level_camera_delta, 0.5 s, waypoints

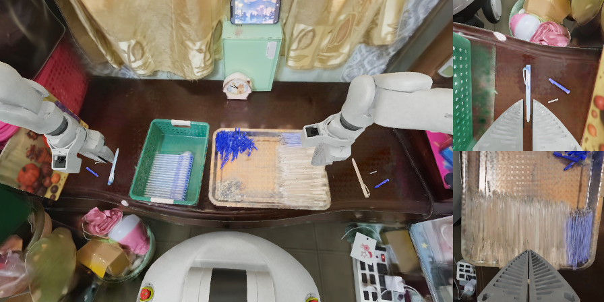R 281 672 302, -1 100 1, -3 -1 100, 0. L -422 675 322, 0 99 10, -100 0 0, 15. Camera 722, -2 89 46, 100 2 0

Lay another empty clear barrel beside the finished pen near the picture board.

R512497499499501500500 L500500500500499499499
